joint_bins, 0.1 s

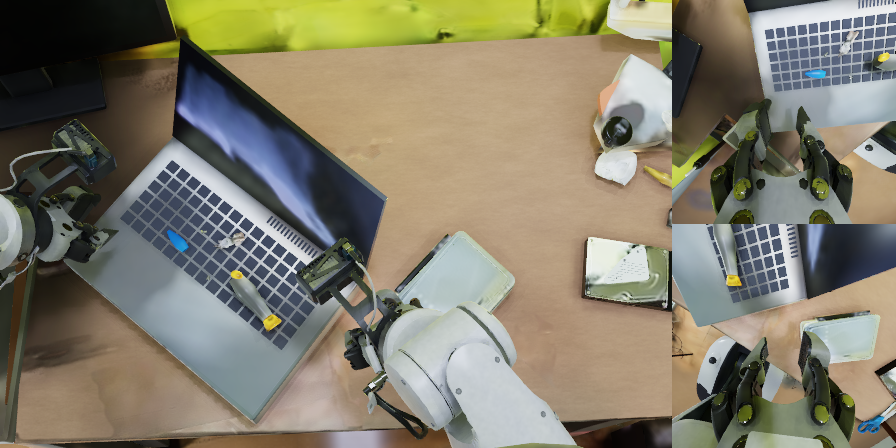R joints -81 -86 66 -108 -88 0 81, 385 -71 120, 39 19 -90, 44 -90 0, 43. L joints 32 -67 -48 -44 56 -49 -44, 578 221 126, 27 -42 -87, -84 -55 0, 31. Camera 189 12 1085, 32 -7 -94, -22 -97 0

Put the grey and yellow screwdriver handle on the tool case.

135 122 125 139 125 131 127 90 128 128 128 128 128 128 128 66
